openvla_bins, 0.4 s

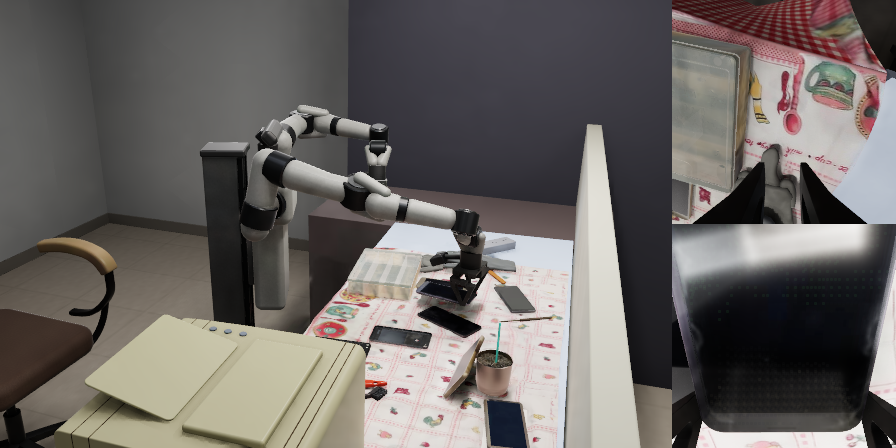R 359 196 1736, 0 94 34, 51 -30 81, 80. L 130 -55 2077, -2 99 13, 10 -13 99, 17. Base. Camera 829, 0 -94 -34

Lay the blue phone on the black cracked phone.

125 127 104 124 138 133 188 128 128 128 128 128 128 52 128 128 128
